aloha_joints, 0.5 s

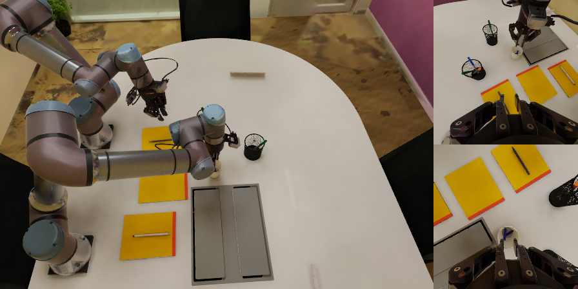R joints 107 -63 89 -115 -89 47, 573 43 122, 0 0 -100, 48 88 0, 26. L joints 61 -121 136 -124 -93 -184, 358 221 218, 26 -19 -95, -42 -90 7, 28. Camera 547 -559 1142, 3 56 -83, 100 -6 0
[1.060, -2.112, 2.375, -2.171, -1.616, -3.217, 0.32, 1.876, -1.107, 1.551, -2.014, -1.562, 0.824, 0.30]

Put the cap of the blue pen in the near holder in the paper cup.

[1.083, -2.229, 2.311, -2.120, -1.639, -3.001, 0.31, 1.876, -1.107, 1.551, -2.014, -1.562, 0.824, 0.29]
